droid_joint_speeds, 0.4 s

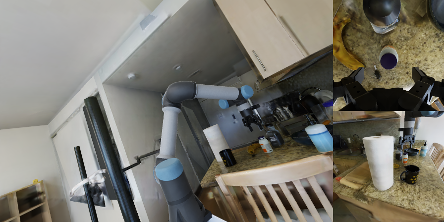R joints -189 -61 82 -112 -90 10, 686 28 155, 0 0 -100, -32 -95 -1, 85. Camera -210 -589 336, 46 87 19, 85 -36 -39

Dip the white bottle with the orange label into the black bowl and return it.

[0.00, 0.11, 0.08, -0.19, -0.02, -0.14, 0.00]
